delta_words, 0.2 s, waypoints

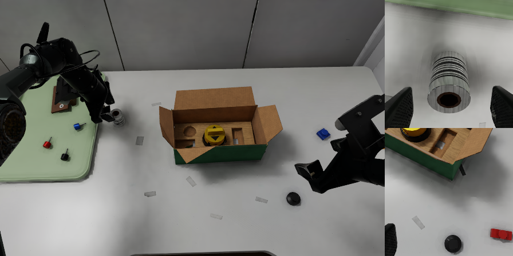R 242 479 234, -30 81 50, 85 -1 53, 88. L -232 637 457, 24 97 3, -18 1 98, 56. Camera 698, 0 85 53, 100 0 0

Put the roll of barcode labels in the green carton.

R right 0 tipaway 0 close 1 L right 1 up 2 away 4 ccw 1 tipright 1 close 1
